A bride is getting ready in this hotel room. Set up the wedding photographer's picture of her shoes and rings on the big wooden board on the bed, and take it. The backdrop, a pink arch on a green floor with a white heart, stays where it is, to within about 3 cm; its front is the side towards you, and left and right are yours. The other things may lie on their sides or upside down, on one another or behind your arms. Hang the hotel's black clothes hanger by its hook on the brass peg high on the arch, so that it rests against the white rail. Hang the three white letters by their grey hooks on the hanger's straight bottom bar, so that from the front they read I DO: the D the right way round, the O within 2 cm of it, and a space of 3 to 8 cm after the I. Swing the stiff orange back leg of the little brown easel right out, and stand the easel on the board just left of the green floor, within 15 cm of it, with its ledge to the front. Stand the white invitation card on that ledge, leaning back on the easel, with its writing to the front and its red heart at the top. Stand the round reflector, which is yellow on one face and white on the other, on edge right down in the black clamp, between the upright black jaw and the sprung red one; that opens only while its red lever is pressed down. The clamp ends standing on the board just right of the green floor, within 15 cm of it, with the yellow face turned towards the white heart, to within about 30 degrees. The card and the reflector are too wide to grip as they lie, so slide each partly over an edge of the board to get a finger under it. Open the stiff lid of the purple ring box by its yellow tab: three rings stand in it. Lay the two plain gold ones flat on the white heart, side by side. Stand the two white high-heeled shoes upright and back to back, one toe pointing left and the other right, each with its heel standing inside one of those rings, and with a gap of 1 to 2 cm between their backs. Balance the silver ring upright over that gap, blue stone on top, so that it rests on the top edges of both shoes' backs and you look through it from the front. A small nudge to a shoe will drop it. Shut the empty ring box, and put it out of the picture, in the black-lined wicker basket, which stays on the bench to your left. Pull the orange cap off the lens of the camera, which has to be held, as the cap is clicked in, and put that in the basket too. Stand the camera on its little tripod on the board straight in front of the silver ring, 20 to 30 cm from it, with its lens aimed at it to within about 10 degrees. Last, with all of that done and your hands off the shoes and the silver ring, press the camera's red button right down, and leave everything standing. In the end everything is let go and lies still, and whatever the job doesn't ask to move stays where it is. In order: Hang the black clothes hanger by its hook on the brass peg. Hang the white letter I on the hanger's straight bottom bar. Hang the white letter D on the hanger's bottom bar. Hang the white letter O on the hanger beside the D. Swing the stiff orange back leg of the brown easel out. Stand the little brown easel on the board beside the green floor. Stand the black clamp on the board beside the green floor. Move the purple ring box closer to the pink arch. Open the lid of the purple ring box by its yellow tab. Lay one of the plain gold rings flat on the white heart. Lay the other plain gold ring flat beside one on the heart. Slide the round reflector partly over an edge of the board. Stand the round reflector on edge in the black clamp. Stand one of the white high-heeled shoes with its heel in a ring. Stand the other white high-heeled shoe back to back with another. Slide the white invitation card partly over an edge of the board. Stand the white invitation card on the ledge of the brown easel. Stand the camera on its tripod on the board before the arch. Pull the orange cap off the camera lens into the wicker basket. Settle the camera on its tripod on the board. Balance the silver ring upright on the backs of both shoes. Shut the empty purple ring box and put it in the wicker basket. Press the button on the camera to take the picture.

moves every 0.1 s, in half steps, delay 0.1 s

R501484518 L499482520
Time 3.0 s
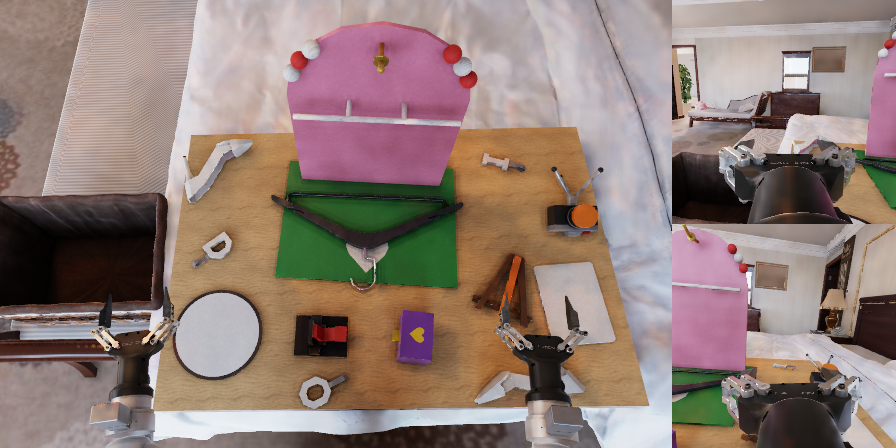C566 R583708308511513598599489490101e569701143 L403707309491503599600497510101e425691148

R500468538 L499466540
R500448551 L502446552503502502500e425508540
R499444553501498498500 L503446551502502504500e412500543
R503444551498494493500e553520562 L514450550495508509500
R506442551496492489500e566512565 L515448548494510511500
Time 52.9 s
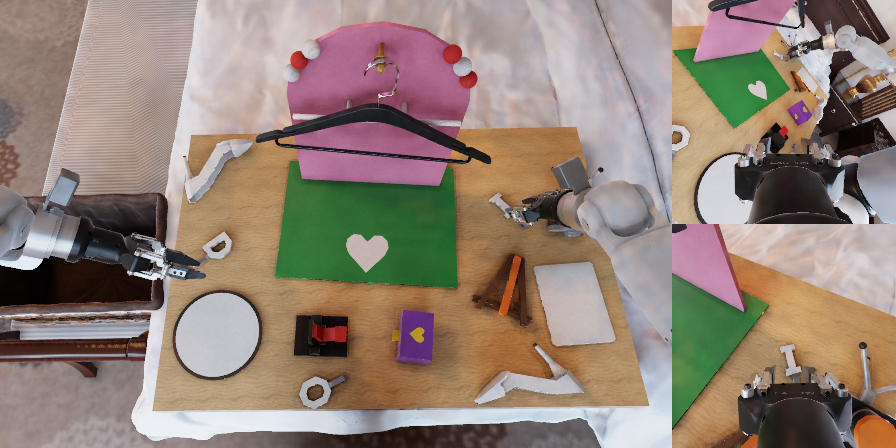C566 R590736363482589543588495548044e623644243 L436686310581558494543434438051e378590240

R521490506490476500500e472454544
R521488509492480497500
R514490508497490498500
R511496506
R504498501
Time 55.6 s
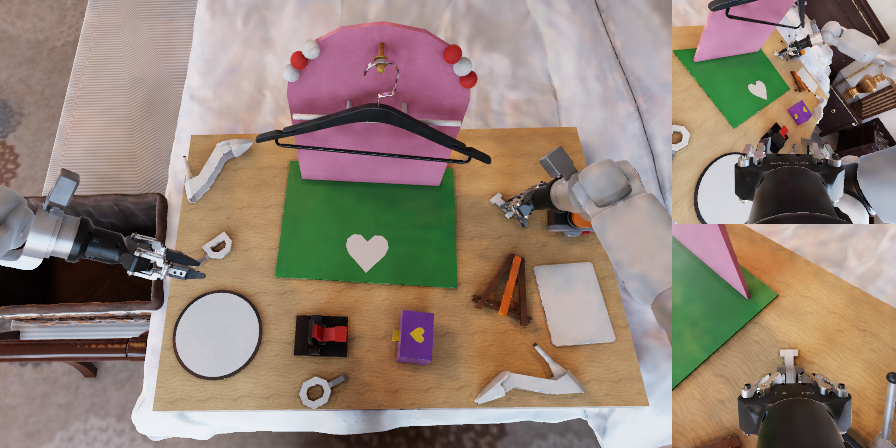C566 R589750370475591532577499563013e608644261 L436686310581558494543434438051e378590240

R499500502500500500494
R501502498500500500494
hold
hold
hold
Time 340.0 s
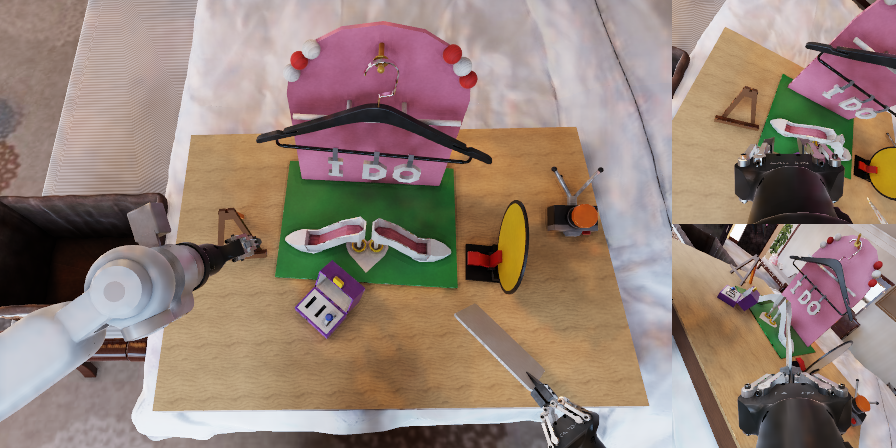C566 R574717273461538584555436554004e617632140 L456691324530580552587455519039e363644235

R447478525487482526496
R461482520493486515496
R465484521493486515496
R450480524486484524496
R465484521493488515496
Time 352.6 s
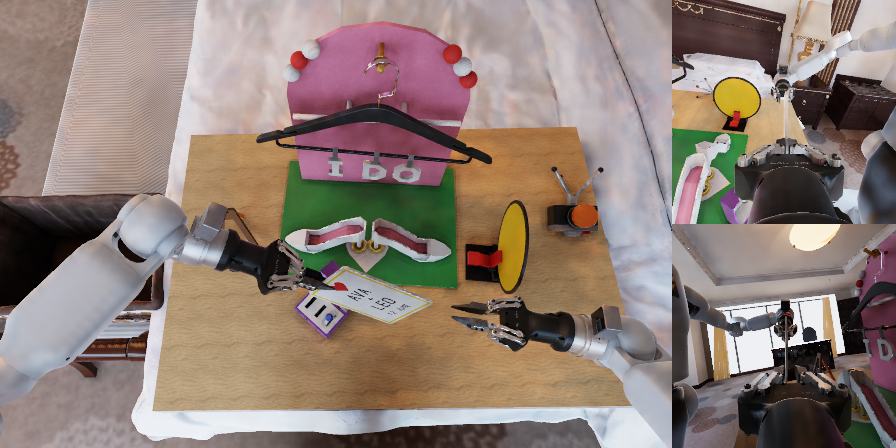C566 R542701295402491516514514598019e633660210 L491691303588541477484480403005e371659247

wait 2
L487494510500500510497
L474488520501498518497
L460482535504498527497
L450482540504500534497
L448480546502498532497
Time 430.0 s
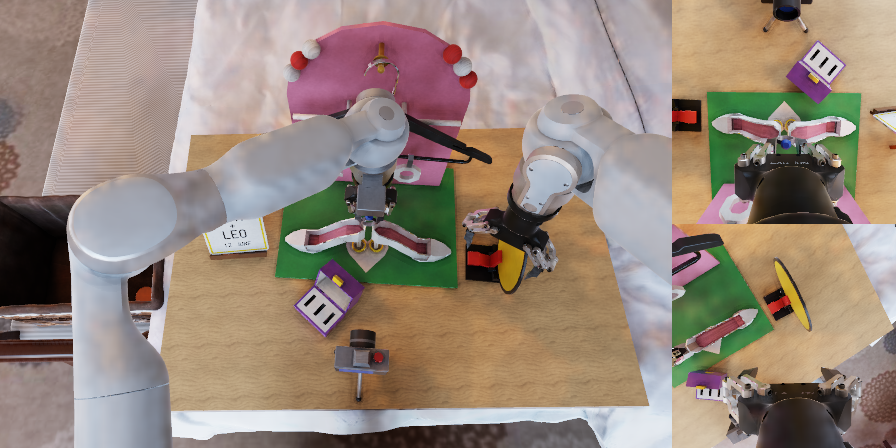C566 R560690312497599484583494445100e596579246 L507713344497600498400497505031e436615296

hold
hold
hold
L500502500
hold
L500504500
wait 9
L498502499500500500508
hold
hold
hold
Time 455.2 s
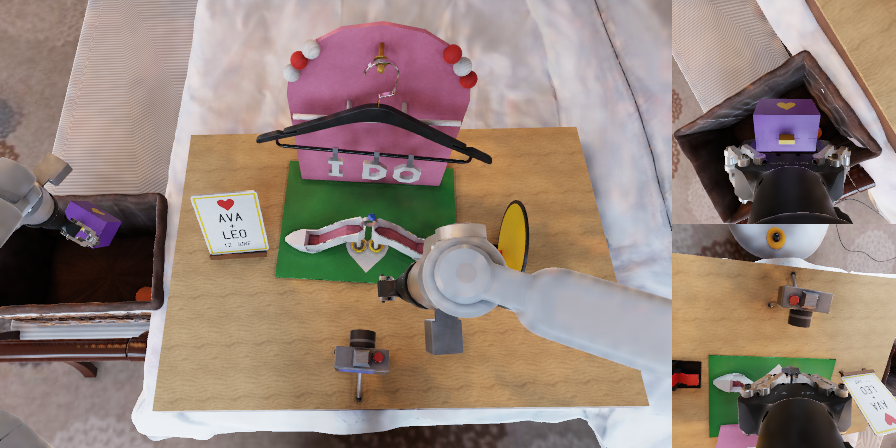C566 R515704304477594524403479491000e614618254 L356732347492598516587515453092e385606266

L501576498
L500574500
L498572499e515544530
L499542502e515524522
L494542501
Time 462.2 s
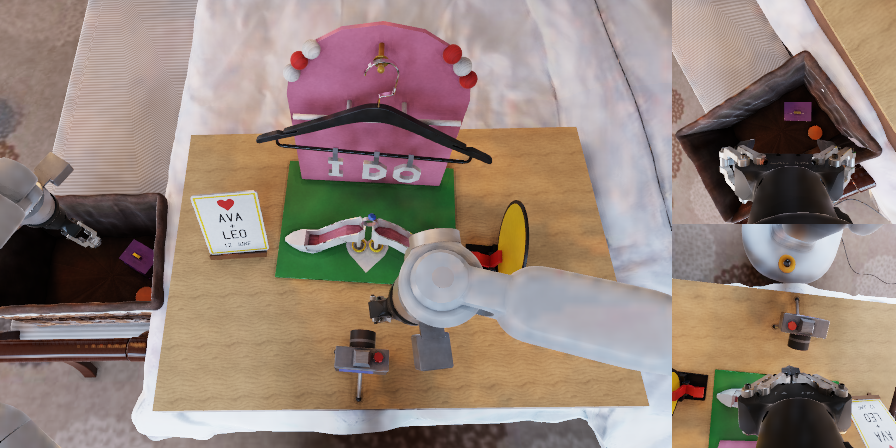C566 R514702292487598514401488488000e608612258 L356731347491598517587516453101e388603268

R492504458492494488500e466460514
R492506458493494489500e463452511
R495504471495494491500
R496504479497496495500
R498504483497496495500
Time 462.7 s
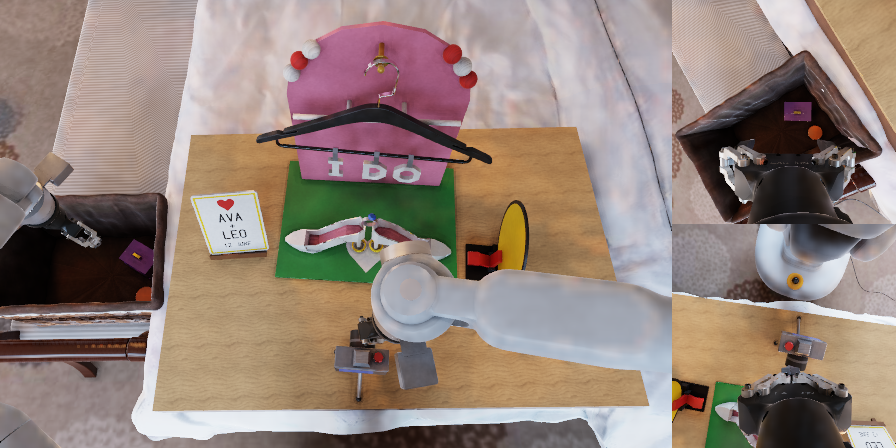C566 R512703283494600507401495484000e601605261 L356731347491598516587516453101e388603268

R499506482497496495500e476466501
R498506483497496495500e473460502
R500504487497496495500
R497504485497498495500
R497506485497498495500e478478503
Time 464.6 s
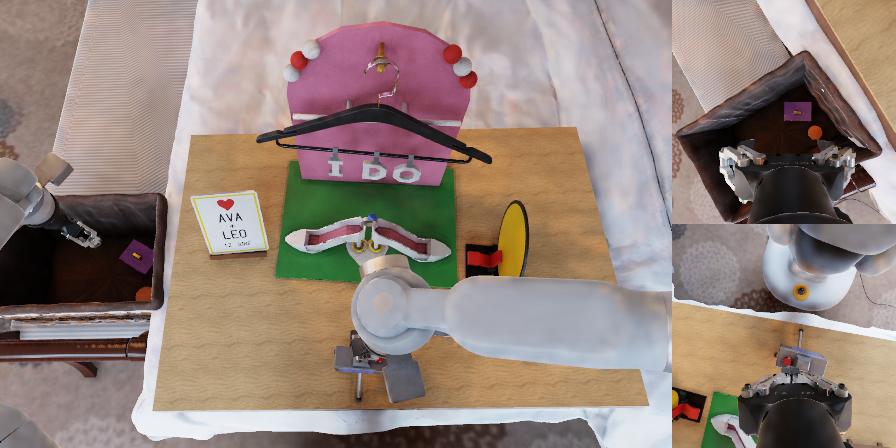C566 R512708277499600502402500481000e594598263 L356731347491598516587516453101e388603268

R502510504
R502512504
R502514501
R500514500
R500514500
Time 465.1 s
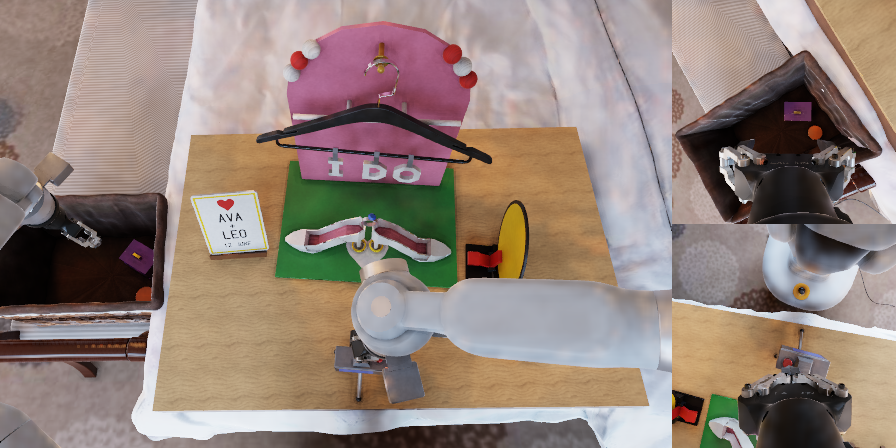C566 R512710277499600502402500481000e593598263 L356731347491598516587516453101e388603268

R500512500
R500512500
R499514502
R500510500
R502506501
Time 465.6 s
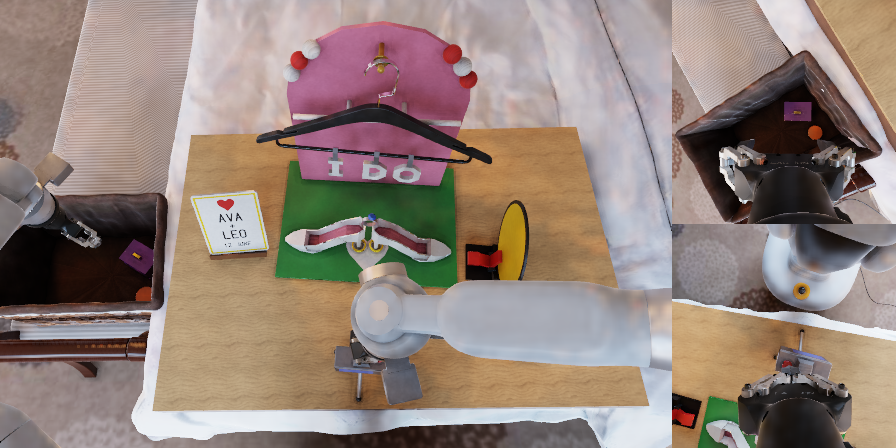C566 R512713277499600502402500480000e592600265 L356731347491598516587516453101e388603268

R500504503
R500504503
R500504503
R500504503
R500504503
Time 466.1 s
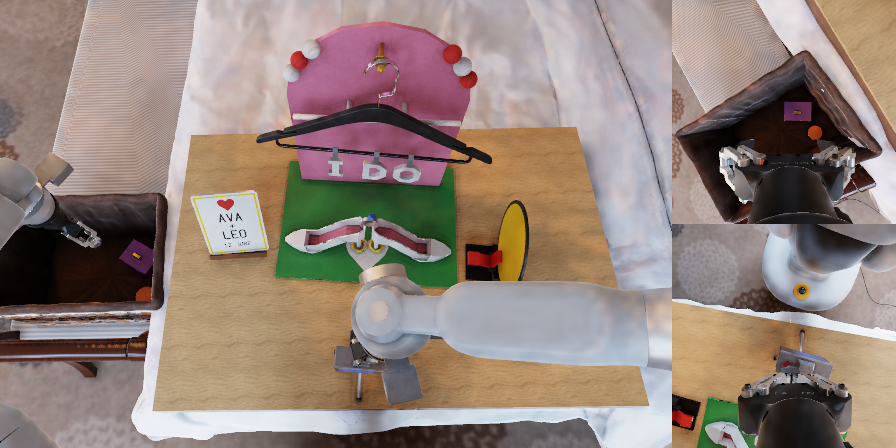C566 R512714277500600502402500480000e592600265 L356731347491598516587516453101e388603268

R500506503
R499506502
R499504502
R500504503
R500504503
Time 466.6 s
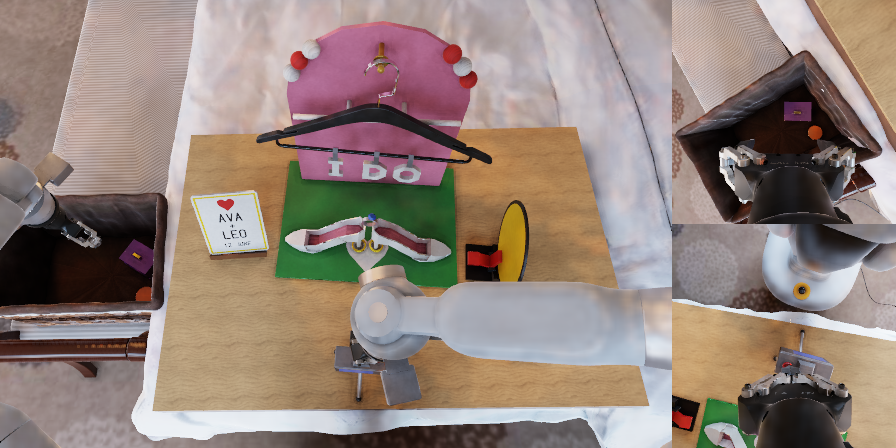C566 R512715277499600502402500480000e592601265 L356731347491598516587516453101e388603268

R500504503
R500504503
R500506503
R500506503
R500500500
hold
R500498500
hold
R500490500
R500480500
R500462503
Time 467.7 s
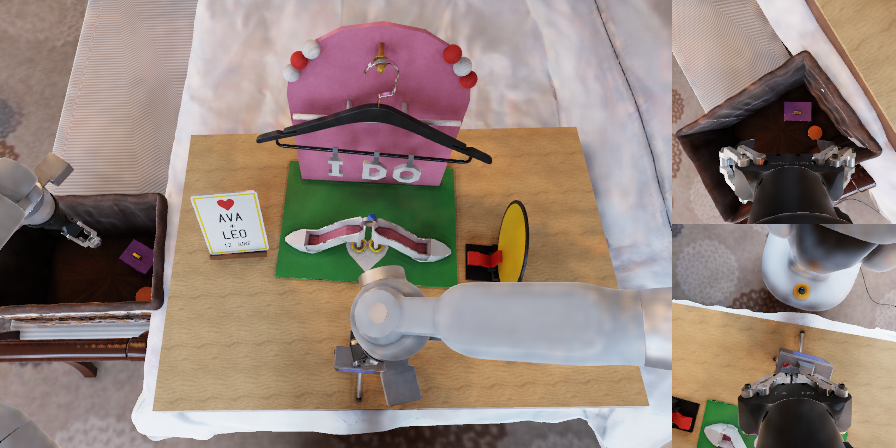C566 R512715276500600502402500481000e592600265 L356731347491598516587516453101e388603268

R501452506
R501438508
R501428508
R500422510
R500420510
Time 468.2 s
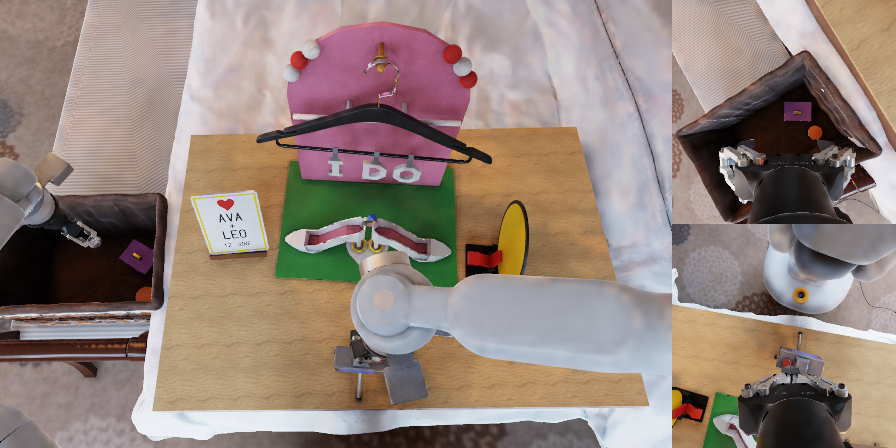C566 R512701275500600501402500480000e594594260 L356731347491598516587516453101e388603268

R500450510
R498482512e499484489
R501498506e497490495
R502498504
hold
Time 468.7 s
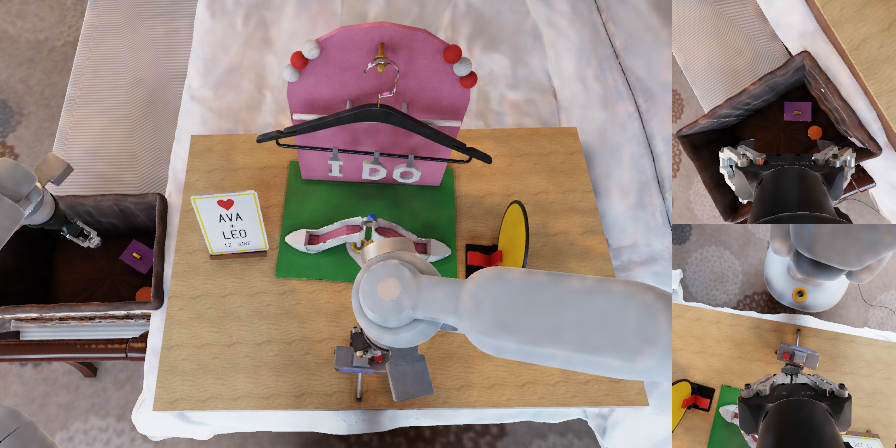C566 R512693277500600502402500480000e595589256 L356731347491598516587516453101e388603268

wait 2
R525490510504504501500
R549482516506508502500
R566480519509510502500
R569482522509512502500e557494438
R566482519509512502500e553494437
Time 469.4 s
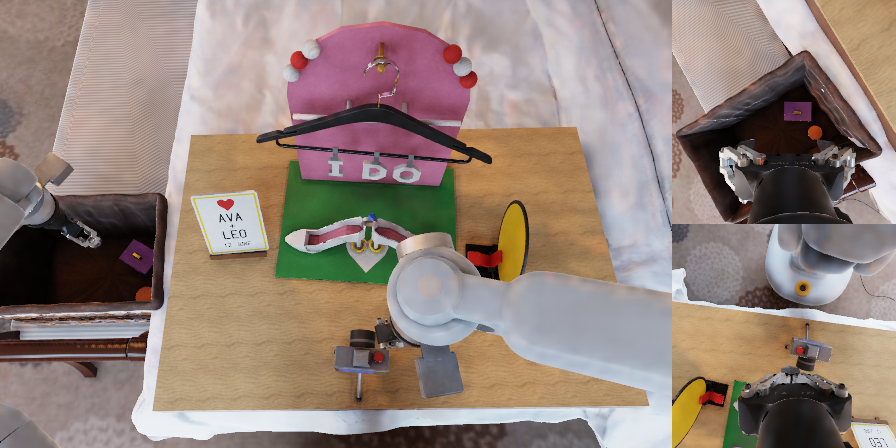C566 R521690280498600507401499486000e603589249 L356731347491598516587516453101e388603268

R566482519509510502540
R569486519509510502540
R571488520509512502540
R544492512506506502540
R544494512506506502540
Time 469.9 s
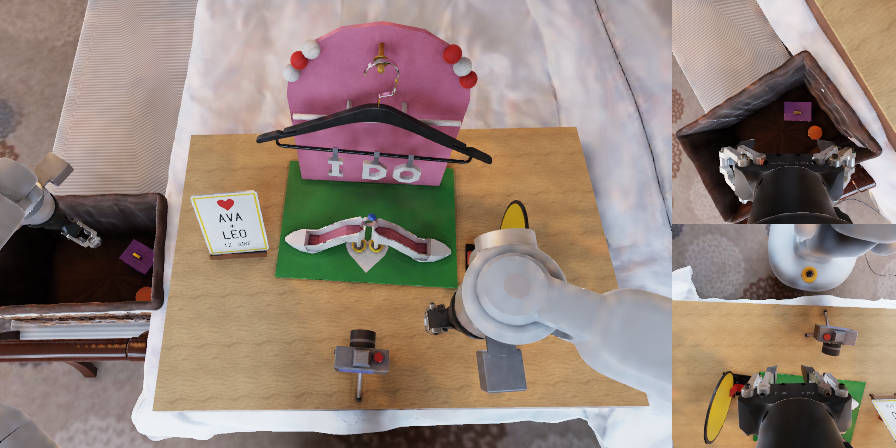C566 R537686285498599514400498495046e616591234 L356731347491598516587516453101e388603268

R560494517506508502540e534512445
R572492519508510503533e537516437
R546492513506508502519
R544494512504508501508
R560496517507508501500
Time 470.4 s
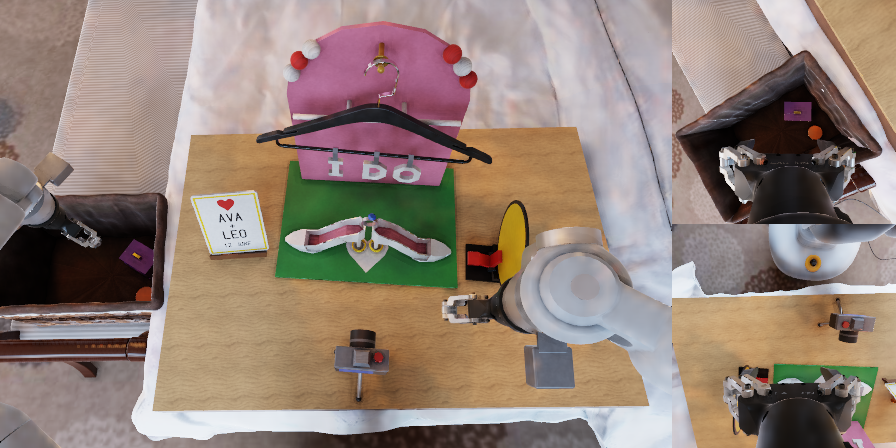C566 R550685289497598519400497501100e624596223 L356731347491598516587516453101e388603268

R574496523508510503500
R546498513505508504500
R547498515506508502500
R559498519507508501500e518522458
R571500520506510502500e519528454
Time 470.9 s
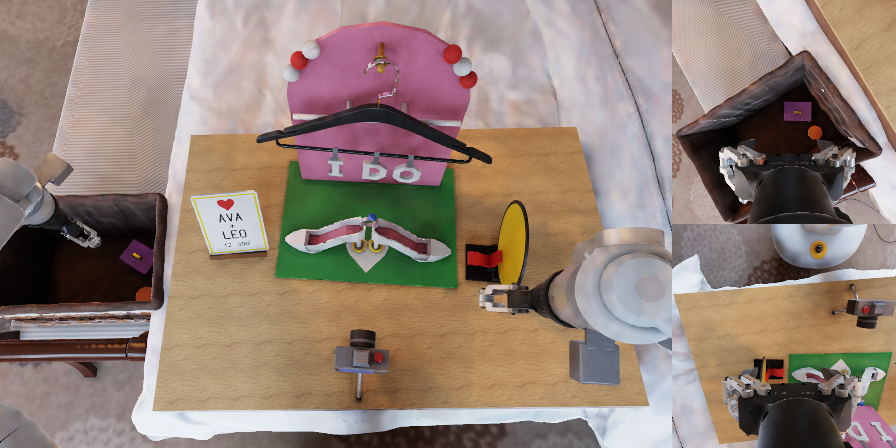C566 R564684293497597525400495507100e630603214 L356731347491598516587516453101e388603268

R546498513504508501500
R547502515506508502500
R561502520508508503500
R571506520506512505500
R546504513504508501500
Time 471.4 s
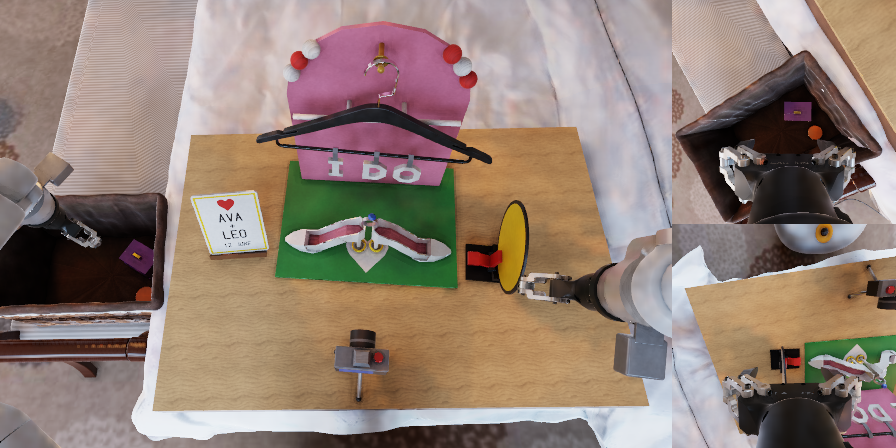C566 R579684298498595531401493513100e634610204 L356731347491598516587516453101e388603268

R544508512506508502500
R559508516508508503500
R570512518506512505500
R544508512503508502500
R543512511504508501500
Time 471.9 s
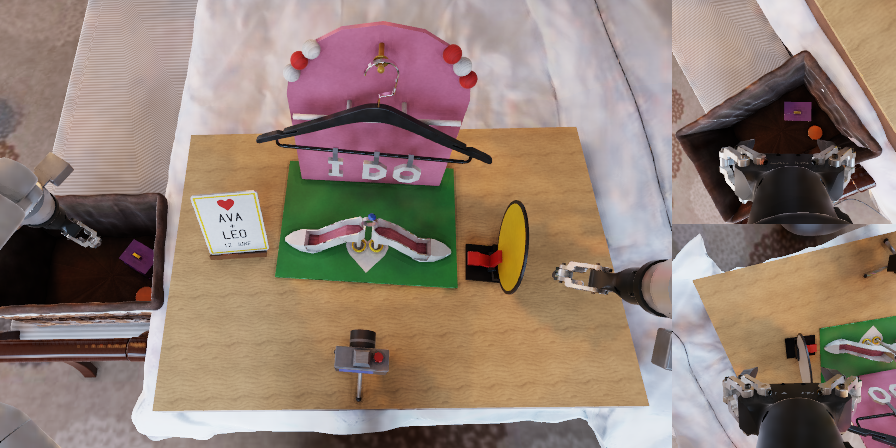C566 R593686302498593536402491520100e636618197 L356731347491598516587516453101e388603268

R549510516507508501500
R551510513505508504500e492468471
R543506511506506502500e491462475
R537494509504504498500
R522498507504504501500
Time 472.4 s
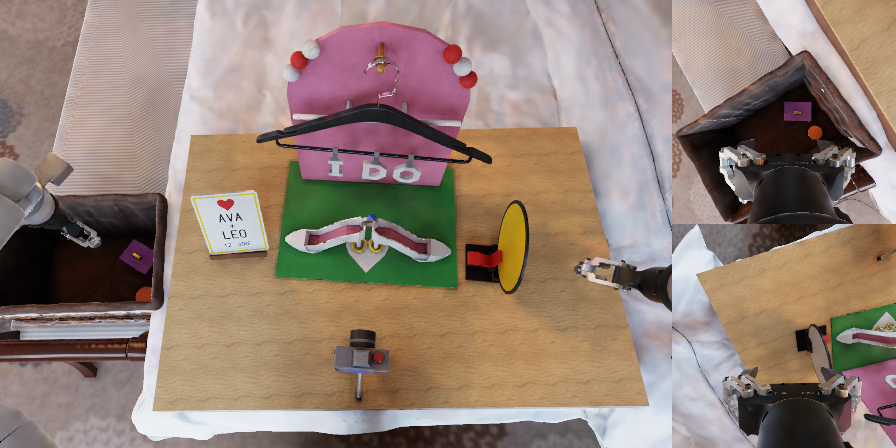C566 R603689305499592540404488525100e635615193 L356731347491598516587516453101e388603268

R524502509e503512492
R519506505502504501500
R519504505503504500500e502514494
R516504505e502514494
R515504504502504501500
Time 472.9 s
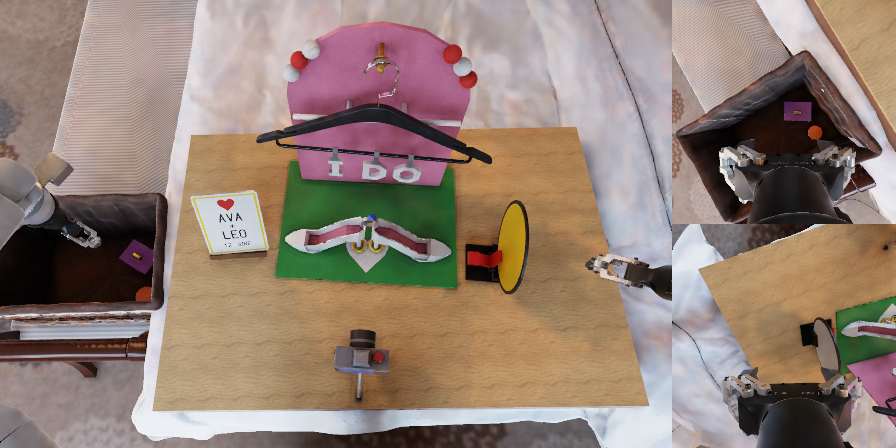C566 R608689307500590543405487527100e635615191 L356731347491598516587516453101e388603268

R515506504
R513504503502502501500
R507504501
hold
hold
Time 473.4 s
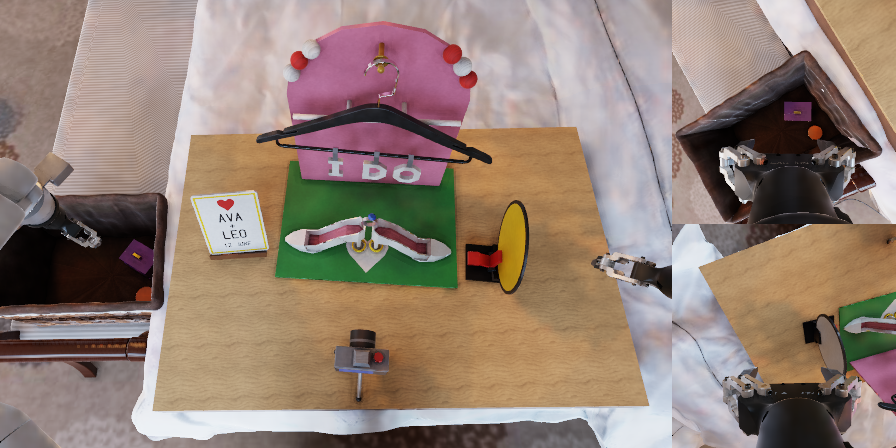C566 R610690307500590543405486529100e635616190 L356731347491598516587516453101e388603268

hold
hold
hold
hold
hold
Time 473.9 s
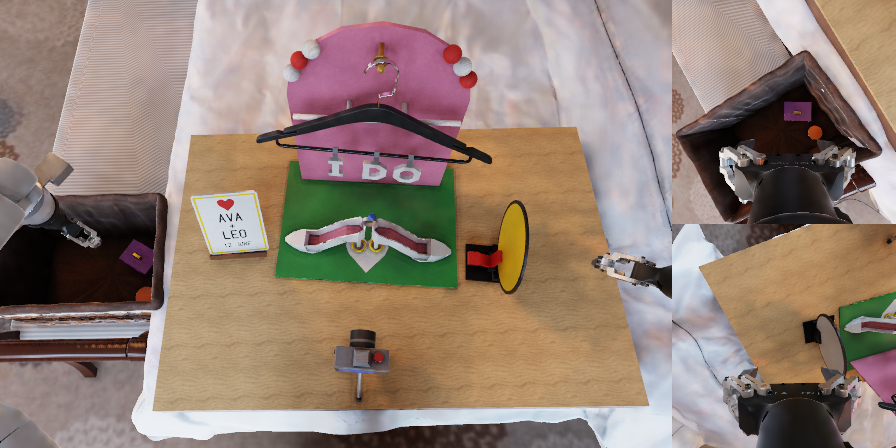C566 R610690308500590544405486529100e635616190 L356731347491598516587516453101e388603268

hold
hold
hold
hold
hold
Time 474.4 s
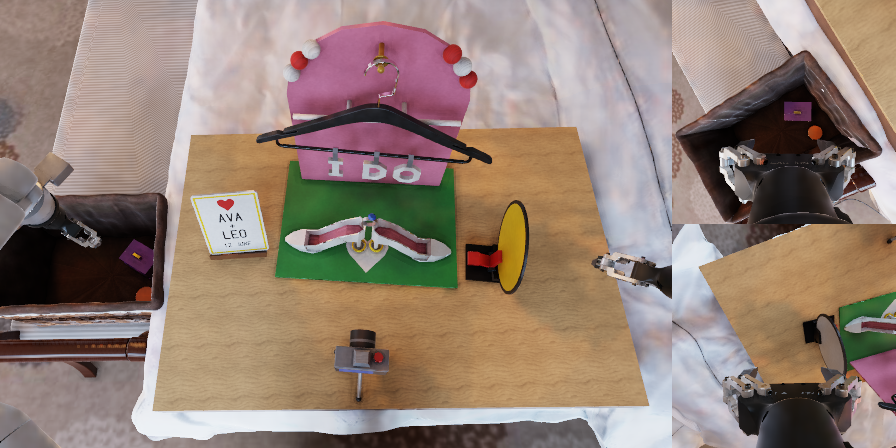C566 R610690308500590544405486529100e635616190 L356731347491598516587516453101e388603268

hold
hold
hold
hold
hold
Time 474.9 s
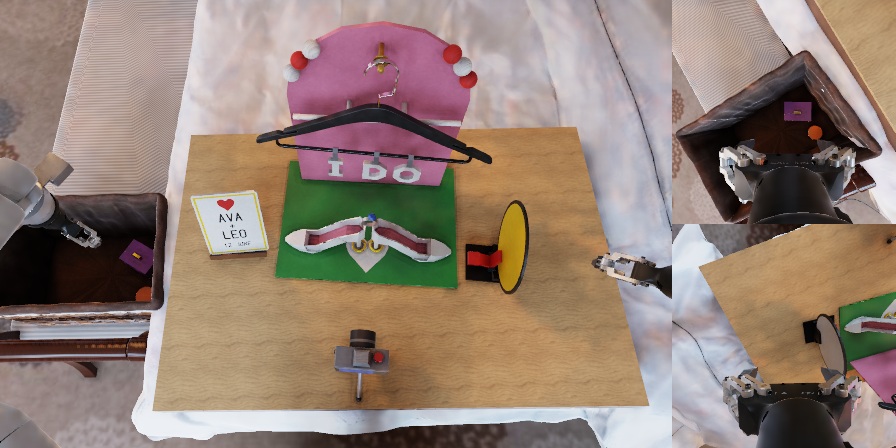C566 R610690308500590544405486529100e635616190 L356731347491598516587516453101e388603268

done
